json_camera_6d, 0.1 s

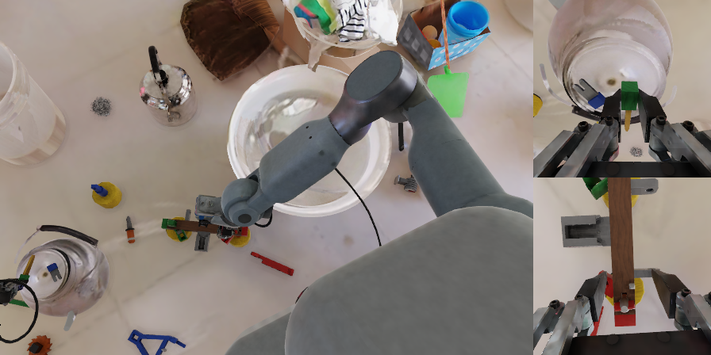R -126 130 1060, -26 27 93, 7 -95 29, 49. L -610 260 946, 5 2 100, -99 -16 5, 16. Camera 1198, 0 -31 -95
{"right": {"position": [-0.126, 0.130, 1.060], "rotation": [-0.962, -0.144, -0.230, 0.072, -0.953, 0.295], "gripper": 0.049}, "left": {"position": [-0.610, 0.260, 0.946], "rotation": [-0.160, 0.987, -0.014, -0.986, -0.159, 0.049], "gripper": 0.016}}

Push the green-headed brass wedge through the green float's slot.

{"right": {"position": [-0.128, 0.133, 1.060], "rotation": [-0.962, -0.159, -0.222, 0.087, -0.950, 0.301], "gripper": 0.050}, "left": {"position": [-0.610, 0.260, 0.946], "rotation": [-0.160, 0.987, -0.013, -0.986, -0.159, 0.050], "gripper": 0.000}}
